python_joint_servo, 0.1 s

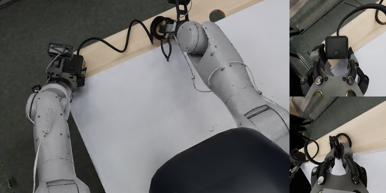R joints -50 -90 89 -41 -61 14 37, 584 -197 20, 54 13 -83, -36 -86 -37, 6. L joints 39 -91 -66 -17 86 -23 -12, 585 117 19, 54 -37 -75, -57 -82 0, 66. Camera 179 62 1340, 17 -8 -98, -42 -91 0
right.servo_j([-0.870, -1.564, 1.549, -0.717, -1.071, 0.251, 0.639])
right.gripper.move(0.006)
left.servo_j([0.682, -1.586, -1.153, -0.289, 1.508, -0.397, -0.211])
left.gripper.move(0.066)

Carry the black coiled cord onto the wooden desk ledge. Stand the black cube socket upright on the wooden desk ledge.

right.servo_j([-0.869, -1.562, 1.548, -0.715, -1.072, 0.242, 0.643])
right.gripper.move(0.047)
left.servo_j([0.698, -1.581, -1.157, -0.313, 1.503, -0.388, -0.224])
left.gripper.move(0.085)
